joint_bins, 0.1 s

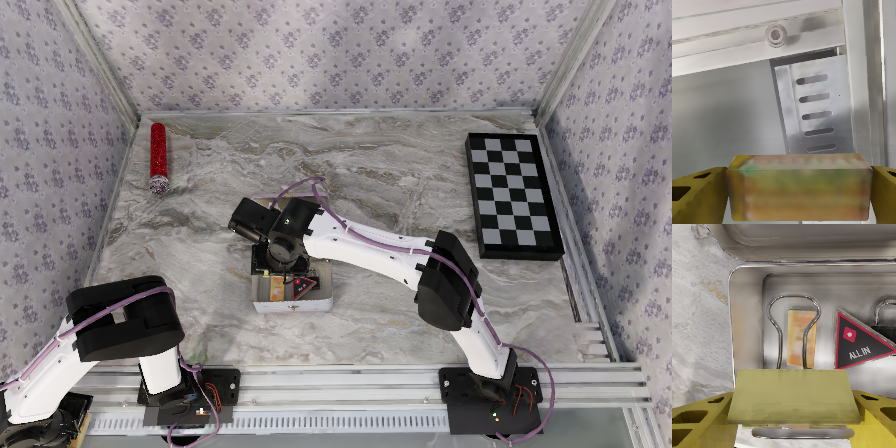R joints 65 121 112 -64 3 63, 209 126 125, 17 24 -96, 6 -97 -23, 51. L joints 117 73 38 -44 8 36, -84 506 34, 4 20 -98, 99 -14 1, 67. Camera -175 0 952, 51 1 -86, 0 -100 -1

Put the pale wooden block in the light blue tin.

128 128 128 128 128 128 120 128 128 129 127 128 128 168
